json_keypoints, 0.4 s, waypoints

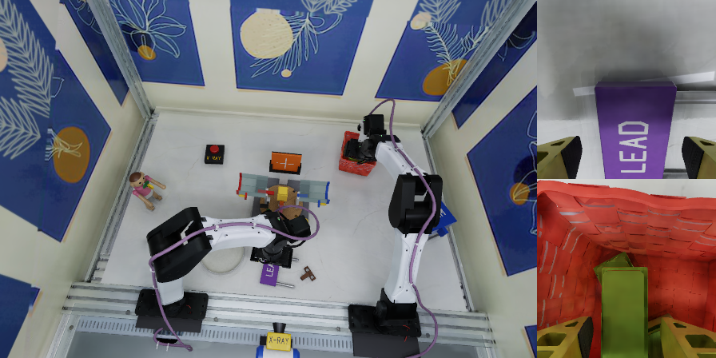R 564 -260 59, 51 4 -86, -6 -99 -8, 42. L 146 28 28, -2 -1 -100, -13 -99 1, 65. Camera -119 40 946, 52 2 -85, 7 -100 2
{"right": {"points": [502.6, -264.5, 161.6, 566.1, -229.2, 61.1, 562.1, -291.2, 56.2]}, "left": {"points": [148.2, 29.0, 148.4, 140.9, -13.8, 28.8, 151.5, 70.3, 28.1]}}

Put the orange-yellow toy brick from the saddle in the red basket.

{"right": {"points": [470.7, -248.0, 249.9, 532.6, -208.8, 150.0, 535.4, -270.5, 146.6]}, "left": {"points": [149.9, 25.5, 183.6, 159.1, -21.3, 65.3, 172.2, 63.8, 64.1]}}
